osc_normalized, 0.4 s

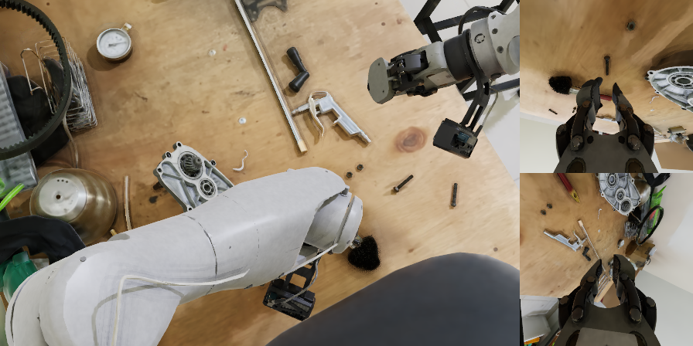R 425 -269 214, 26 73 -64, 22 60 77, 19. L 297 -95 55, 0 -1 -100, 74 67 0, 16. Camera 194 28 1017, 23 -11 -97, -44 -90 0

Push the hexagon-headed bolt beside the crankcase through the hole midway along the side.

[0.000, 0.000, 0.000, 0.000, 0.000, 0.000, 0.68, -0.009, 0.010, -0.133, 0.003, -0.003, -0.005, 0.75]
